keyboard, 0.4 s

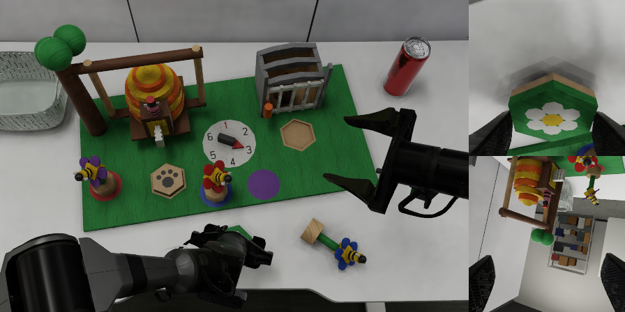R 156 594 276, -80 44 42, -37 20 -91, 82. L 1 858 211, 9 90 42, -97 -2 26, 59. Camera 889, 0 91 41, 100 0 0

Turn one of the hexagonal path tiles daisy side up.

L> a1 f6 w1 j1 x40
